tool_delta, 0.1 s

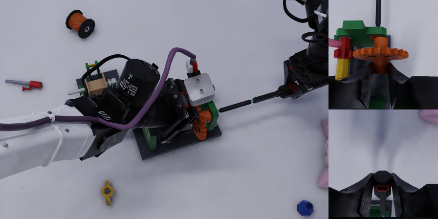R 326 622 394, 25 97 9, 33 0 -94, 28. L 79 606 299, 81 50 29, 34 0 -94, 22. Camera 706, 5 88 47, 100 -5 0

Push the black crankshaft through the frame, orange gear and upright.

R500499498501500500472 L495493505499499500478
